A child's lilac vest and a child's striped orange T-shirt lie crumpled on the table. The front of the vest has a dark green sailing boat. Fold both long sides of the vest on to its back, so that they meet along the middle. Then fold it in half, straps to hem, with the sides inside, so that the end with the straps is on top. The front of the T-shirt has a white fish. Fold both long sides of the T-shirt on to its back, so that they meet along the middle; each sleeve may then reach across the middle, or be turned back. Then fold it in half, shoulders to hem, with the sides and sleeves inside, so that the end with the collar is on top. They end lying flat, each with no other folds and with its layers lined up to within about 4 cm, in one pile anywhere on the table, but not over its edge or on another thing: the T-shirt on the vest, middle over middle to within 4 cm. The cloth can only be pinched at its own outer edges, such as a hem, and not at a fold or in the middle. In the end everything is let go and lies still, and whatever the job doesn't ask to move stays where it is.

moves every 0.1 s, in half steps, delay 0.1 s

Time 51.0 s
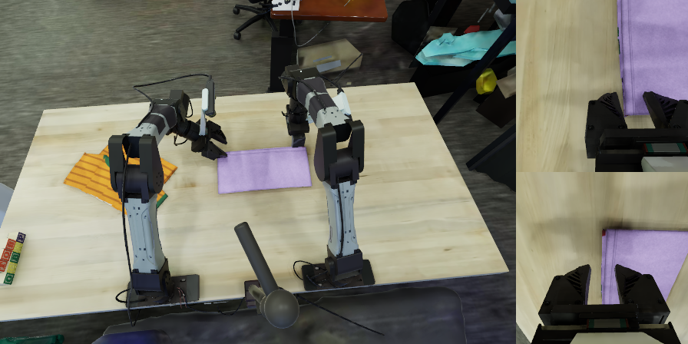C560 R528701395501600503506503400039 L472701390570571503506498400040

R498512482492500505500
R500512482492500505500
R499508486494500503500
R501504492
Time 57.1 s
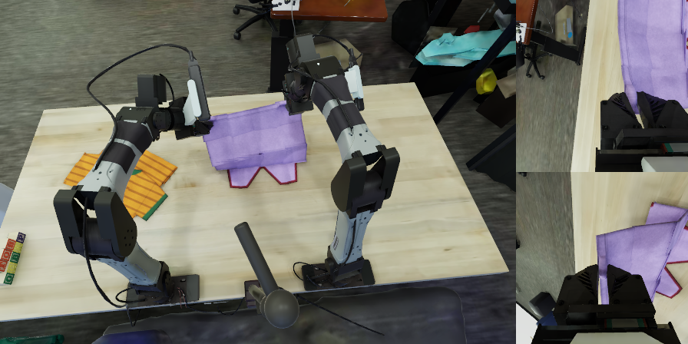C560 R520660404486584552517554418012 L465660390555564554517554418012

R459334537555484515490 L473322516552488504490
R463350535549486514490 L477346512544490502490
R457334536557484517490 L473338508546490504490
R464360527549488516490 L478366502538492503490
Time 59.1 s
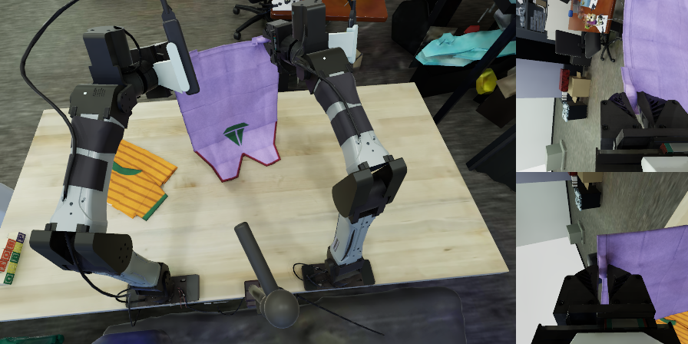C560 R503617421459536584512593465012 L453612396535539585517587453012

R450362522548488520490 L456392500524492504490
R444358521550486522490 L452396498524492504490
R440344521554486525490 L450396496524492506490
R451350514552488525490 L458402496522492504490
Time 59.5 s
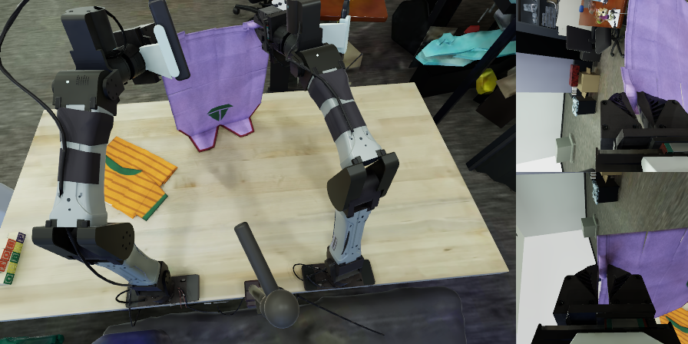C560 R497609426454524586508597477012 L448602399531535588516589458012

R466368499544490520490 L471418487520496502490
R481390486535494515490 L486440481516498501490
R489398485529496513490 L490448481516498501490
R489404485527496512490 L489442483518498502490
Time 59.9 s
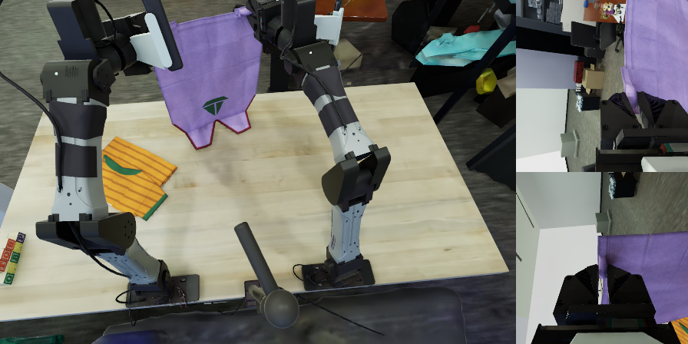C560 R493603429451515586505599485012 L445598400529534589516590460012

R489406483527496512490 L489442483518498500490
R491420485523496510490 L489442483518498500490
R495438488519496508490 L491444485516500499490
R499450490515498507490 L497448484516500499490
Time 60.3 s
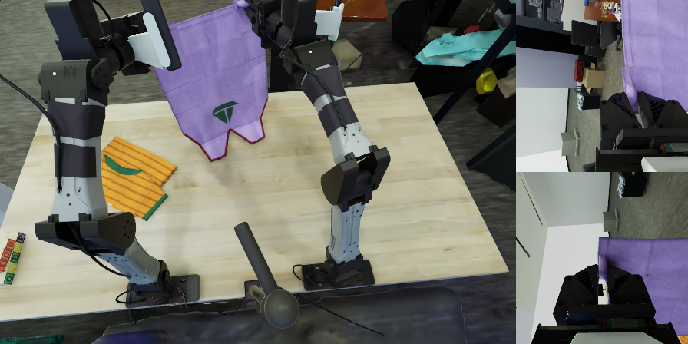C560 R492598429450509586502600491012 L444598400528534590516591461012

R501466492512498505490 L501458486512502499490
R503480494506500503490 L505482492506502501490
R503490494
R503496494 L501512506
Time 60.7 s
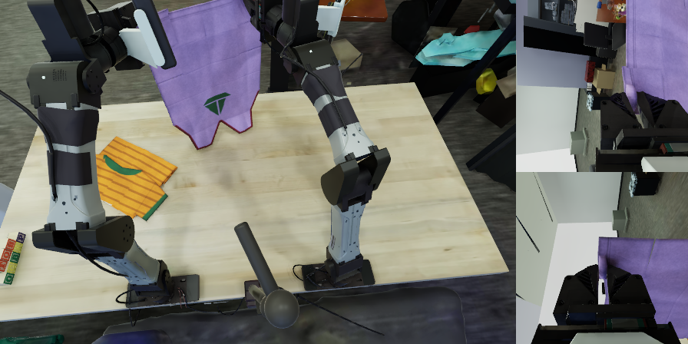C560 R491592429449502586499600498012 L443590397528526592516594469012

R503498494 L501514506
R503498494 L501514506
R503498494 L501514506
R502500496 L501514506
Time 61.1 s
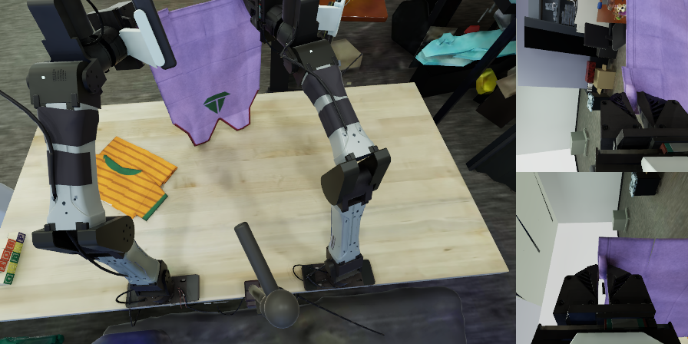C560 R491592428449501586499600498012 L443590397528526592516594469012

R502504498 L501514506
R500508500 L501512506
R500510502 L501512506
R500510502 L501512506
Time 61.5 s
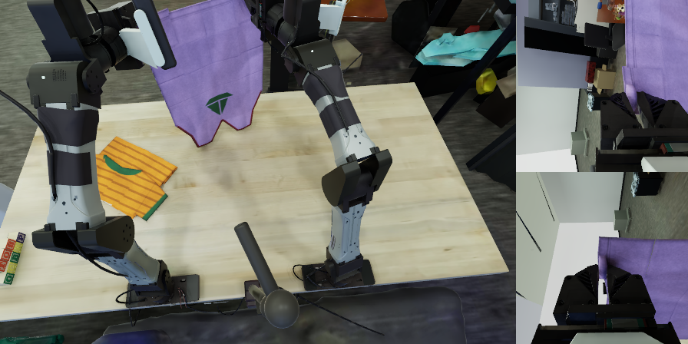C560 R492590428449500586499600499012 L443590397528526592516594469012

R500510502 L500510504
R500510502 L500506502
R500508502 L500504500
R500508502 L500504500
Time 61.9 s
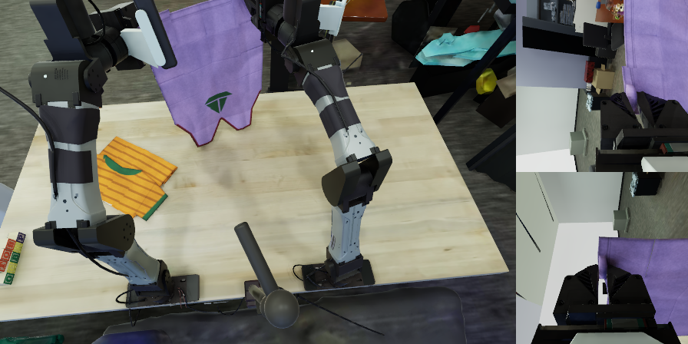C560 R492591428449501586499600498012 L443591398528527592516593468012

R500506502
R500506502
R500504502
R500504502
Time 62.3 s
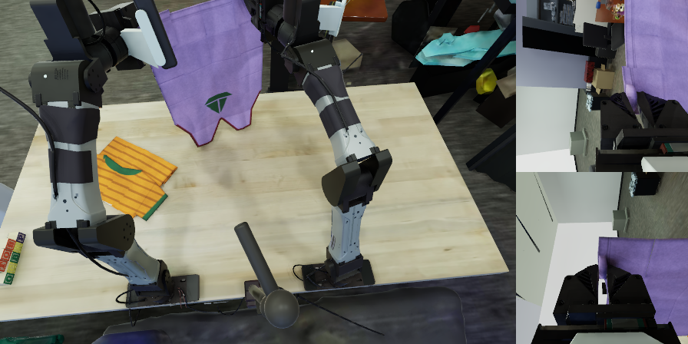C560 R492591428449502586499600497012 L443591398528527592516593468012

hold
hold
hold
hold
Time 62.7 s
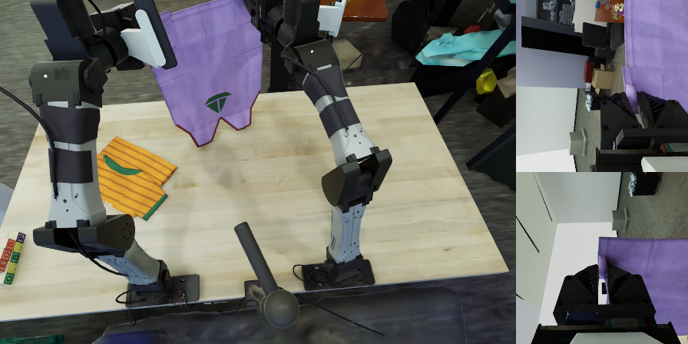C560 R492592428449502586499600497012 L443591398528527592516593467012

hold
hold
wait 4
R505512486492498495490 L514510483
R513526471485496491490 L527520468500496500490
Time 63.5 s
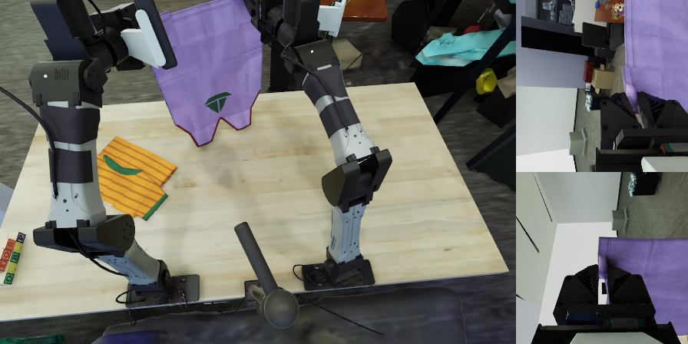C560 R492592428449502586499600497012 L443592398528528592516593467012

R522532458481494488490 L535518449502494500490
R529528448481492486490 L540484435512490499490
R535520447483492486490 L534458431520486498490
R540522451481490484490 L528454434520482496490
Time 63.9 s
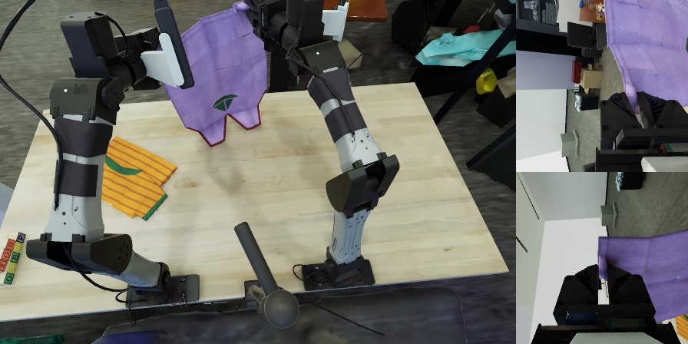C560 R493596421447512584504599489012 L450602392528535589514590460012

R540528453479490484490 L523462442516480495490
R536534453477490484490 L519472445514480495490
R535526449479490484490 L516480449512478495490
R537516445483488486490 L517484447510478495490
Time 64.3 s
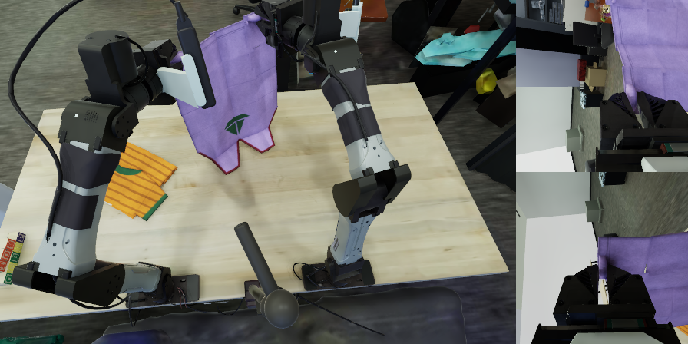C560 R499600415445524580511597479012 L458602382525533591514592463012

R541508443485488487490 L517480447513478493490
R543510444485488487490 L515480447513478493490
R539514443489488489490 L512484449515482491490
R537522443493488491490 L512486451515486489490
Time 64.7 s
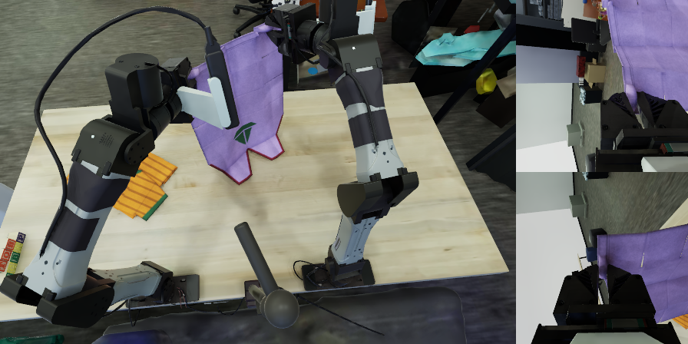C560 R505603409443533575517594471012 L467605373522533592513592464012

R537528445494488495490 L514488453515492485490
R536530453496490498490 L518486453517496483490
R535530463500488498490 L524486456518500481490
R533528469502488498490 L528488456518500481490
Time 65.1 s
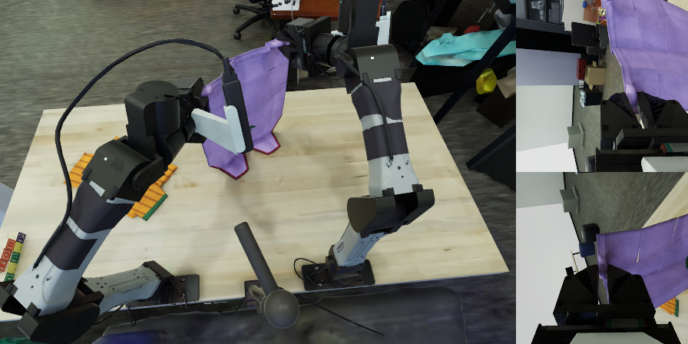C560 R512607400441538571521592468012 L473610364525532592513593464012

R520512482506490501490 L514476473516498483490
R516506483508490501490 L510476477516496483490
R513502485510490501490 L508474481516496481490
R519506484508490501490 L508480477516498483490
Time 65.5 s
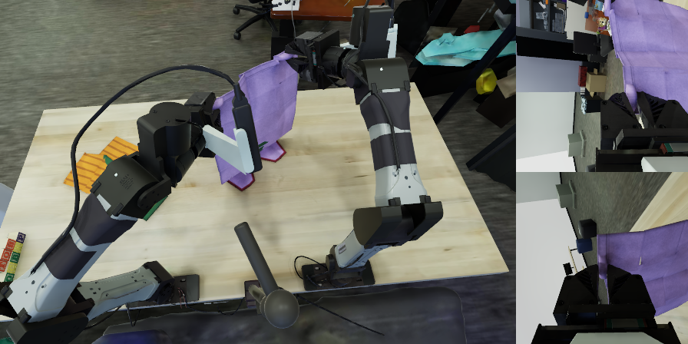C560 R516612396439539569521592467012 L478613359529529591513593466012

R515500491508492501490 L506474480514498483490
R511498493506492499490 L501470486514496483490
R509500493506494499490 L499468488512496483490
R511502491504494500490 L499474486511496485490
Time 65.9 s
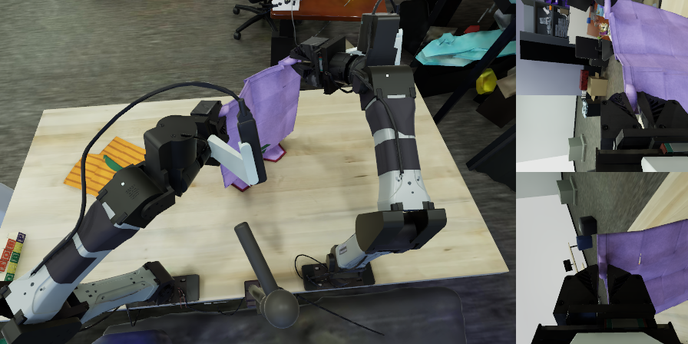C560 R519613394437538568522592469012 L482615356532527591514594468012

R513506491 L499474486511496485490
R511502493504496500490 L499476486509496485490
R509504493504494500490 L499474486509496485490
R509504493504494500490 L497474488509496485490
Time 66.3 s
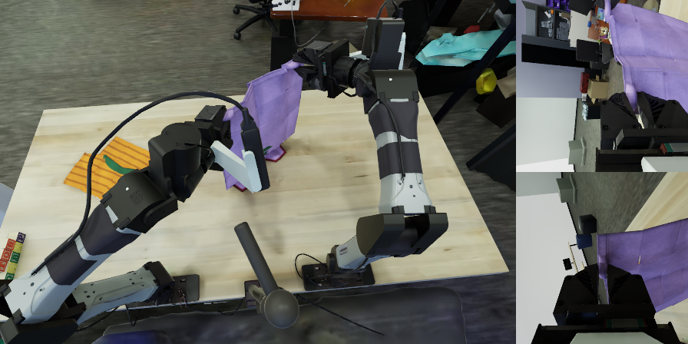C560 R521615392436538567522592469012 L484616355534526591514594468012

R508500495504496500490 L495472490509496485490
R504496498 L490470495509494485490
R502494500 L488468497509494485490
R502494502 L488468497509494487490
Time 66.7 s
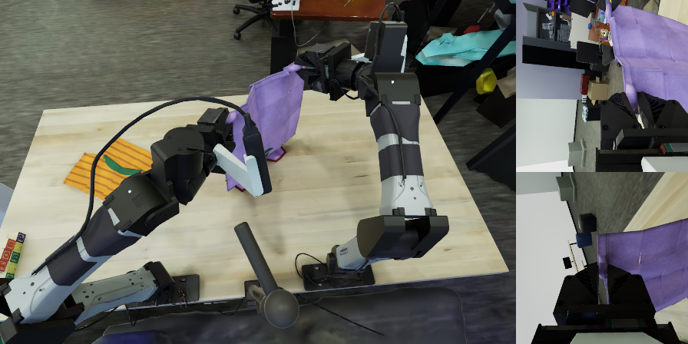C560 R522616391436537567522593469012 L485617354534525591515594469012

R502496502 L486470497507494487490
R502496502 L486470497507494487490
R502496502 L488472497507496489490
L494482497505496492490
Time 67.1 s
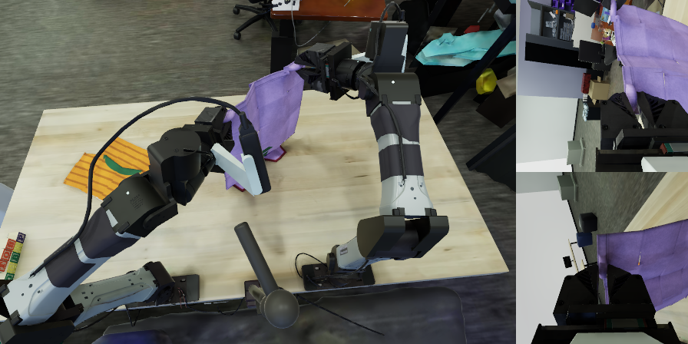C560 R522615392435537567522593470012 L484615353534523591517594470012

L498492500
hold
L500504502
L502504502
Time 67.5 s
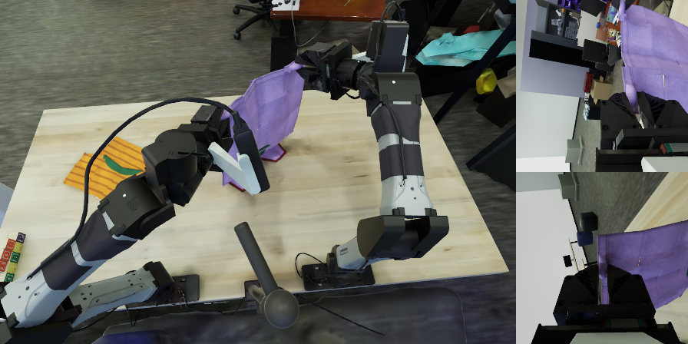C560 R522615392435536567522593471012 L483613353533519592522594473012

L502504502
L502504502
L502504502
L502504502
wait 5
R485488515500502500490 L481486516498496502490
R468474527500506500490 L459472535495490506490
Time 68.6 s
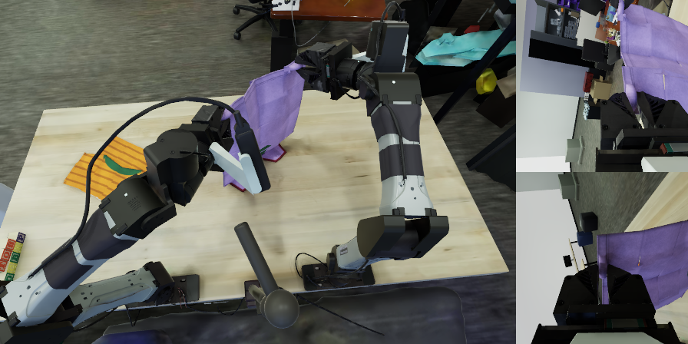C560 R522615392435536567522593472012 L483613353533519592521594473012

R459462539500508500490 L446460545495488508490
R450460540498510500490 L440452545495488508490
R456464542494514499490 L444458541493492509490
R460472543492516499490 L448466542491492511490
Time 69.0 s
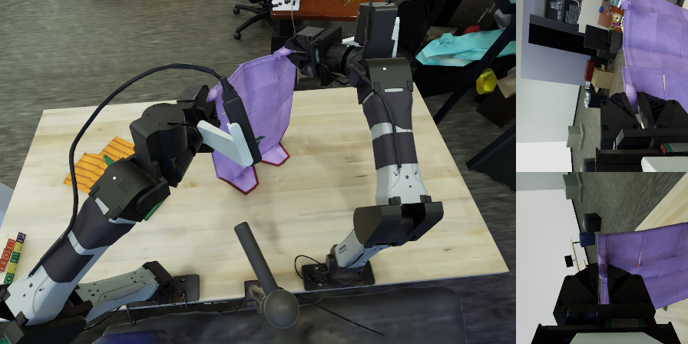C560 R515607397435533568523594475012 L474606362523521595523594474012

R462482545492518501490 L452472544491496511490
R464488547494518503490 L452476546491498511490
R466488547494518505490 L452478546491502511490
R467486551501518508490 L456476548493508509490
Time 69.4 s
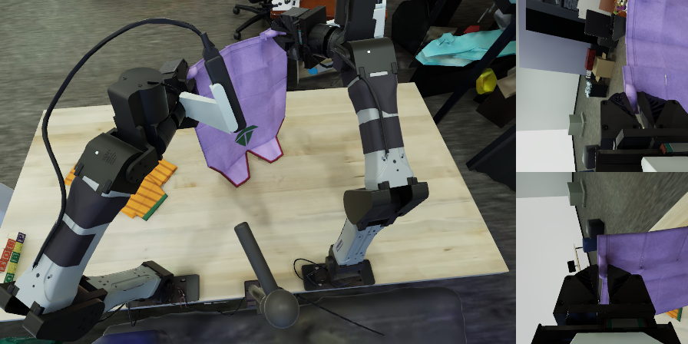C560 R507601405438532572521595476012 L464600371515524596523594473012

R469482554507518513490 L460476549495514508490
R469480554513518515490 L466478549495518506490
R466472563519518516490 L470478550498522504490
R464474571521518518490 L474476550498524504490
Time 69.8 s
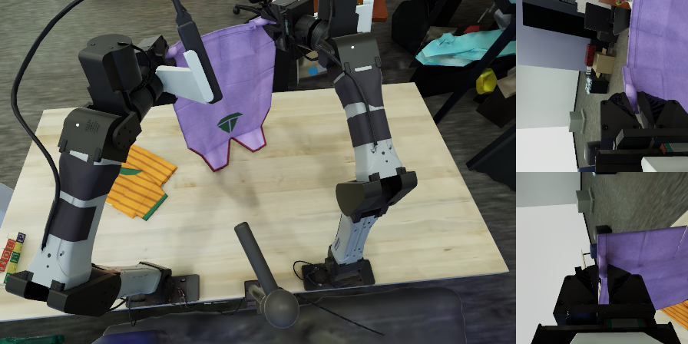C560 R502598411441526576515597479012 L454596382515526596521593471012

R466476571521516516490 L476478546498524504490
R477482556515514513490 L491484529498522504490
R482480547513514513490 L498490520498520504490
R485476539513512511490 L499492516498518504490
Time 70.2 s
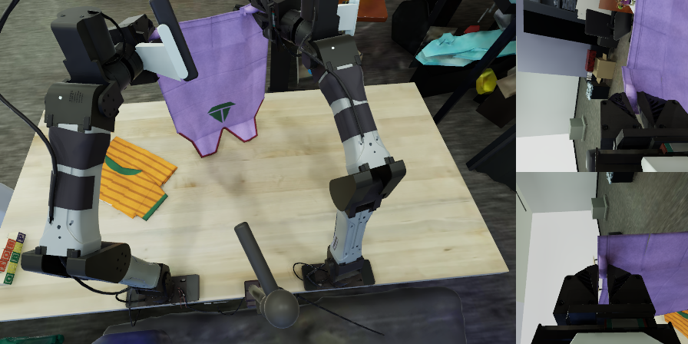C560 R496596419443517581509599486012 L447592391520526594520593470012

R483474535513510511490 L492488517498514502490
R483474531513510511490 L490492517498512502490
R486474525511508511490 L495496512496512502490
R488472519511508509490 L497498508498510502490
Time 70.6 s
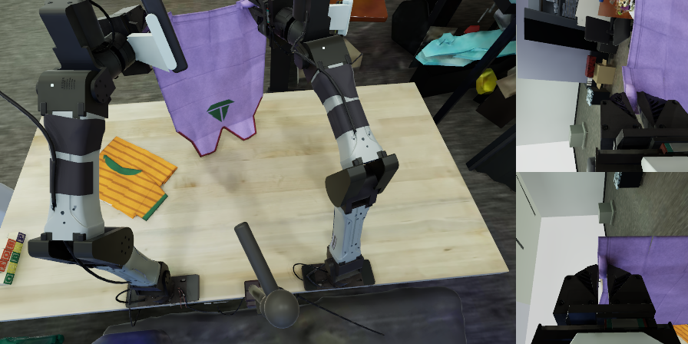C560 R494595424445512583505599490012 L445590395524526594519593470012

R488474517511508509490 L495498506498508502490
R488474517509508509490 L495498506498508504490
R486478517509506507490 L493496507498508504490
R488482517507506507490 L493498507498508502490
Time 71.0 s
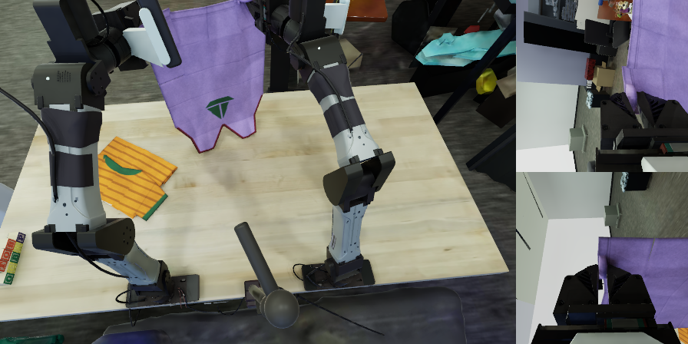C560 R493593426447507584503600493012 L444589397526526593518593469012

R491486513505506506490 L498504500496506502490
R493486509505506506490 L502506496496506502490
R495486506506504505490 L505504494498506502490
R496486504504504504490 L505504494
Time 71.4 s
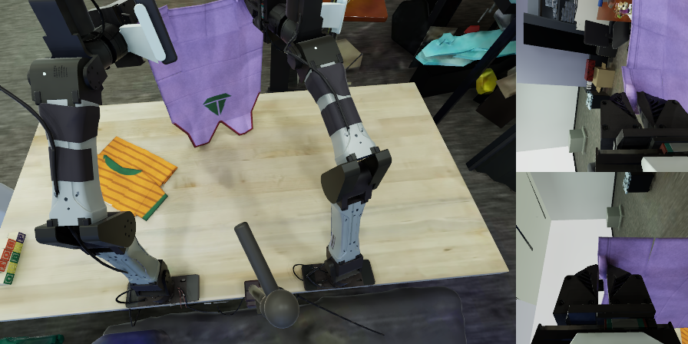C560 R492592427447506585502600495012 L443589399527526593518593469012

R496490504504504504490 L502504496
R496490504 L502504496
R496492504 L500504496
R496498504 L500504496
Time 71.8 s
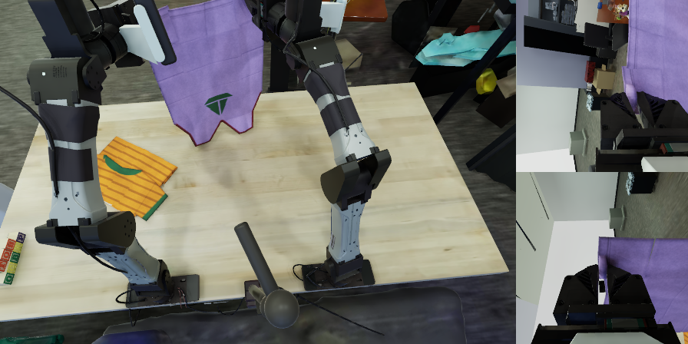C560 R492591427448504585501600496012 L443589398528526592517593468012

L500504498
R500504504
R500504502
R500504500
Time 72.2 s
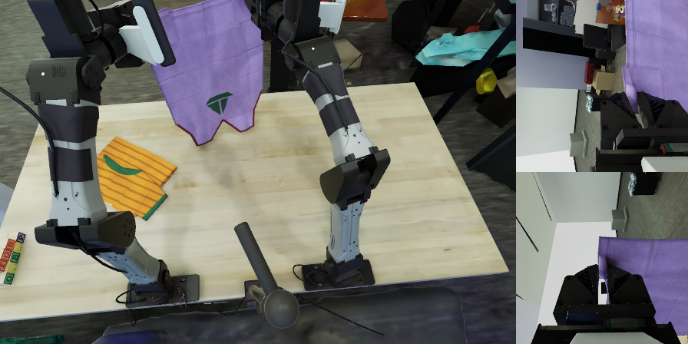C560 R492590428449502586500600497012 L443589398529527592516593468012

hold
hold
hold
hold
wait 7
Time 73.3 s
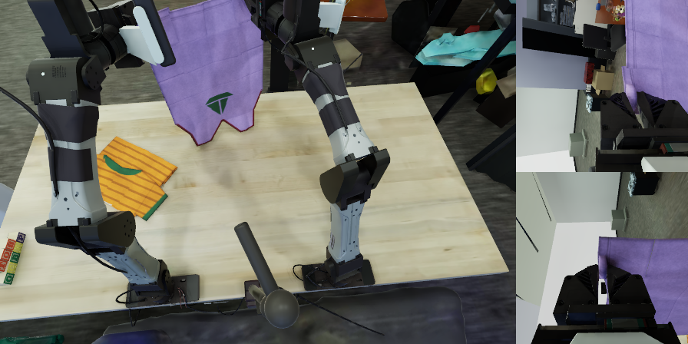C560 R492591428449503586500600497012 L443590398529527592516593468012

hold
hold
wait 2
R514508475494500497490 L514508475
R530518450489500493490 L530518450
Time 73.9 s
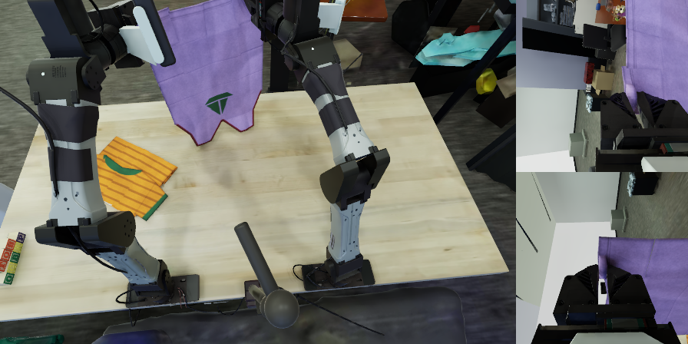C560 R491592428449503586500600496012 L443590398529527592516593467012

R543520425485500491490 L542520429
R538488427493498493490 L537488441510498501490
R544490430497500494490 L532486451514496499490
R546514438493500491490 L526506460512494497490
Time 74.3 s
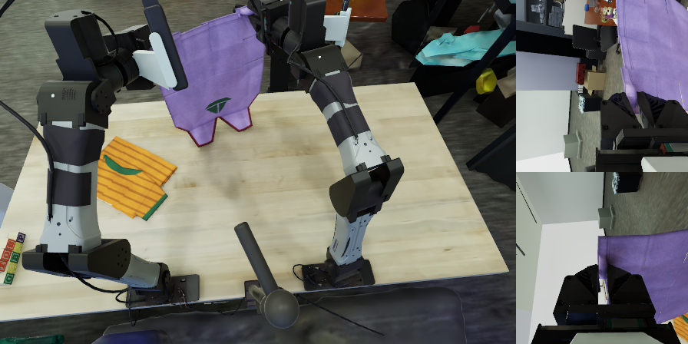C560 R495597420449513585504599488012 L449597388530532590514592463012

R547550440485500489490 L532540457506496497490
R534538457489500491490 L523524472508496497490
R538536453489498491490 L525510470512494497490
R543532445489498489490 L531506467514494497490
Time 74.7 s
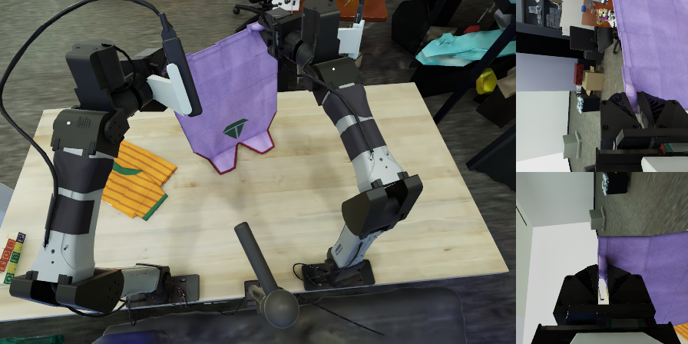C560 R501604413450520584507598481012 L454605381530533590514591462012

R554540434485498489490 L542520453512496497490
R543524445489500491490 L527508464510494497490
R543524444489498491490 L527504468512492495490
R545534442487498489490 L531506467512490495490
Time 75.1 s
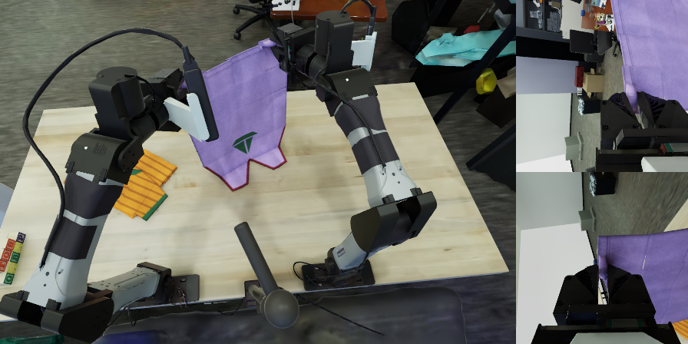C560 R508610405451527583511596475012 L461611373530532590512592463012

R556550435481498486490 L544522456508494495490
R543538447485498489490 L529510468508492495490
R536534453491492493490 L525506472512484495490
R534538457496486496490 L531508471514480497490
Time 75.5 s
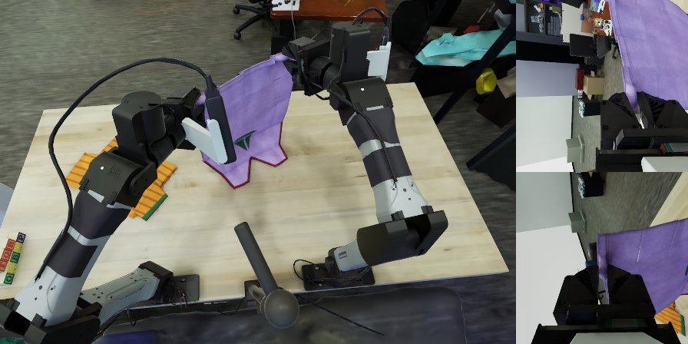C560 R515615398452535581515594468012 L469616366531531590511593464012

R538544459496484496490 L537516465514480499490
R536534461500482498490 L531516465516476497490
R530522460506480499490 L525512466518470498490
R526516460508480499490 L523508466518470496490
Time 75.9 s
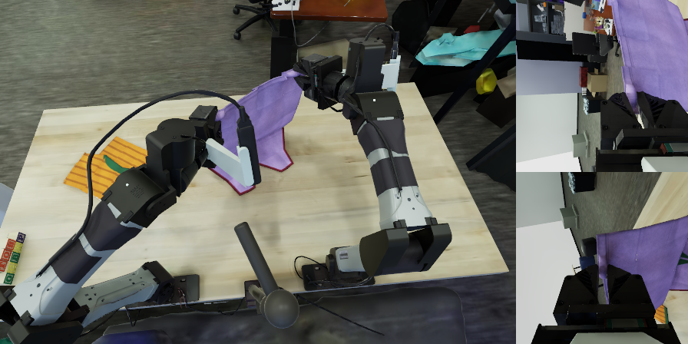C560 R523624394450539577517592464012 L479623358528530591508594467012

R528516460508478499490 L525508468519480492490
R529516462510478499490 L525514470517488487490
R523512466508480499490 L520512478515494487490
R521516466508480499490 L528506474514506483490
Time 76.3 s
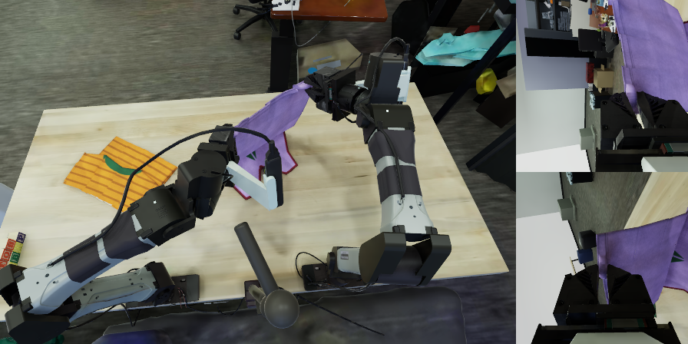C560 R530630390445539574519592465012 L487630351525525594506596473012

R517512467508480499490 L532498475514512479490
R519516468508482501490 L536498473514516479490
R508506473506486501490 L530492480512514483490
R504502474506486501490 L530490482509514485490
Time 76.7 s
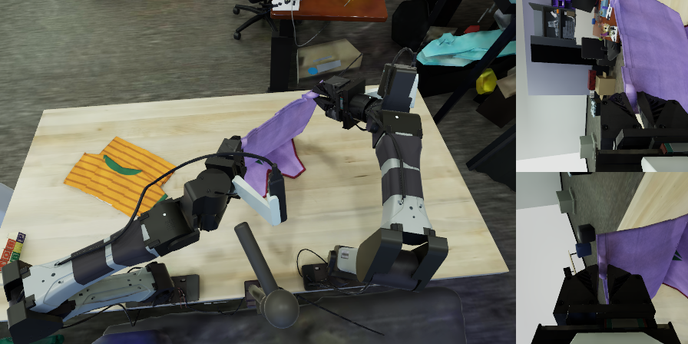C560 R535635387441538571520592467012 L491634348531521593509597476012

R504498476506488499490 L528488482509514485490
R508504477504490500490 L530492480509514487490
R506506476502490500490 L528494482509514489490
R502506476502490500490 L523494484507512491490
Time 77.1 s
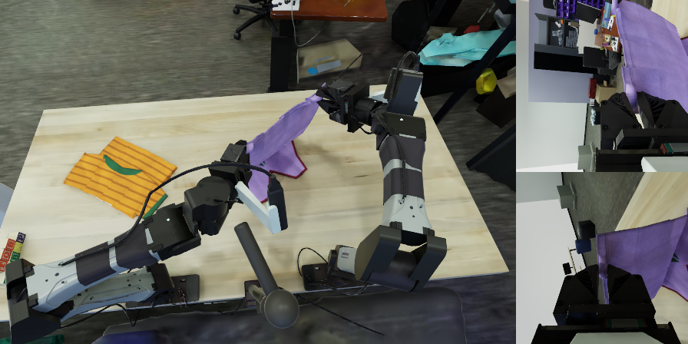C560 R537636386439537570521593470012 L494636346537517591512597477012

R502504478502490500490 L521492484507512491490
R502508478500492502490 L521492484507512491490
R502510478498492502490 L519492484507512491490
R500510478498494502490 L517492485507510491490
